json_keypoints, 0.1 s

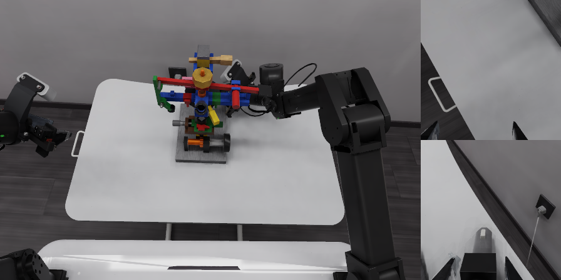R 540 -46 31, 44 78 -44, 87 -49 0, 36. L 302 317 188, 49 -36 -79, -53 -85 6, 58. Camera 0 -1 700, 48 -2 -88, 1 -100 3
{"right": {"points": [486.7, -140.2, 83.7, 515.5, -32.8, 30.7, 563.8, -60.2, 30.6]}, "left": {"points": [243.0, 360.8, 283.2, 281.5, 284.4, 190.5, 322.7, 350.4, 186.0]}}

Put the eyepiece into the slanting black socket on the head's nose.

{"right": {"points": [487.5, -140.4, 83.3, 517.2, -33.3, 30.0, 565.7, -61.9, 29.5]}, "left": {"points": [243.2, 360.7, 283.5, 281.3, 283.8, 190.7, 323.3, 351.0, 186.1]}}
